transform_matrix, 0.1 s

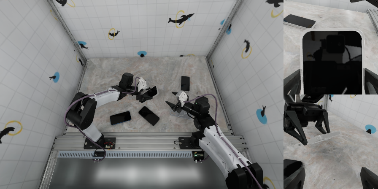R 236 -148 179, 64 74 -22, 77 -62 16, 69. L 292 -25 141, 4 -91 -40, -99 -9 12, 75. Camera -120 2 852, 49 3 -87, 0 -100 -4
right matrix: 0.018 0.772 0.635 0.236 0.267 -0.616 0.741 -0.148 0.963 0.157 -0.217 0.179; gripper: 0.069
left matrix: 0.142 -0.989 0.035 0.292 -0.396 -0.089 -0.914 -0.025 0.907 0.116 -0.404 0.141; gripper: 0.075

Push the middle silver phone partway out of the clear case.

right matrix: -0.068 0.819 0.570 0.231 0.116 -0.561 0.820 -0.137 0.991 0.122 -0.057 0.205; gripper: 0.070
left matrix: 0.039 -0.999 0.008 0.272 -0.196 -0.015 -0.980 -0.014 0.980 0.036 -0.197 0.201; gripper: 0.035
